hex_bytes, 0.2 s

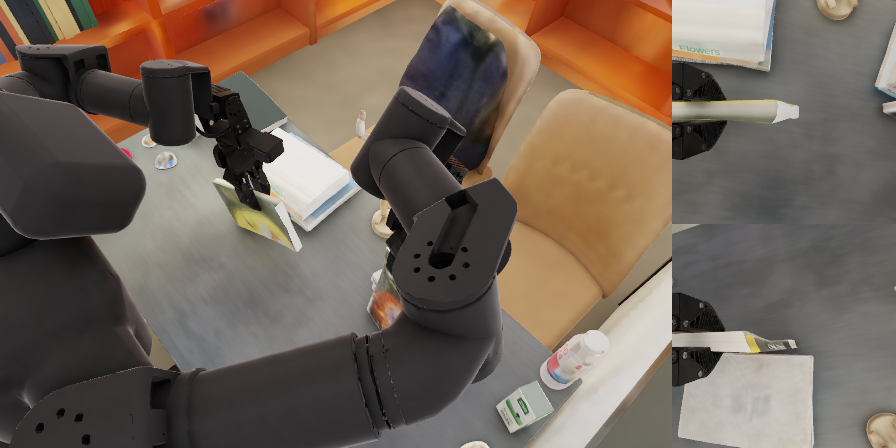R 118 756 404, -8 98 -18, 86 16 48, 14. L -164 827 608, 19 96 -19, -62 -3 -79, 19. Camera 981, 0 83 55, 100 0 0

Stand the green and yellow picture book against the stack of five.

80480E803800800800FFF8307FA8267FE8247F9FFF
